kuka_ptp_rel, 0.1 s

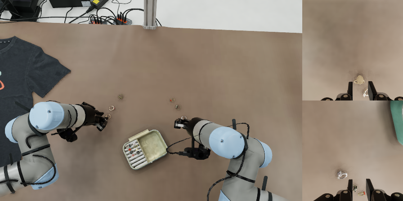R joints 27 -69 96 -53 84 -105, 467 -169 61, 46 25 -85, -4 97 26, 24. L joints -32 -116 -87 -133 -98 152, 483 156 38, 30 -30 -91, 72 70 0, 27. Camera 211 -28 844, 40 -1 -92, 3 -100 3

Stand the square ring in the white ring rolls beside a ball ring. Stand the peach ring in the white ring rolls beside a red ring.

R: PTP_REL {A1 0.18, A2 0.02, A3 -0.29, A4 0.16, A5 0.22, A6 -2.35}
R: GRIP(24.1)
L: GRIP(26.0)
